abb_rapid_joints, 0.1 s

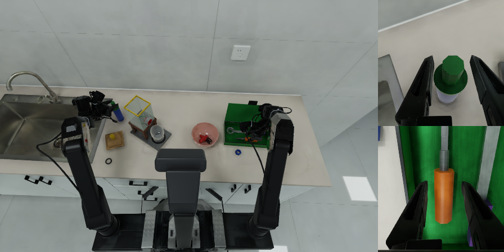R joints -10 131 -106 56 16 -95, 416 -354 38, 3 26 -97, 100 -8 1, 33. L joints 17 124 -81 -22 -42 18, 555 389 150, 80 -42 -42, -46 -89 0, 40. Camera -95 -14 981, 52 -1 -85, 0 -100 1
T_ROB_R: MoveAbsJ [-9.6,130.8,-106.3,55.9,15.9,-94.6], vmax, fine, tool0;
T_ROB_R: g_MoveTo 32.9;
T_ROB_L: MoveAbsJ [16.9,124.4,-81.0,-22.3,-41.7,18.5], vmax, fine, tool0;
T_ROB_L: g_MoveTo 40.0;

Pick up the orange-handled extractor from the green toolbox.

T_ROB_R: MoveAbsJ [-9.5,131.2,-104.3,54.1,15.9,-94.3], vmax, fine, tool0;
T_ROB_R: g_MoveTo 31.8;
T_ROB_L: g_MoveTo 41.3;
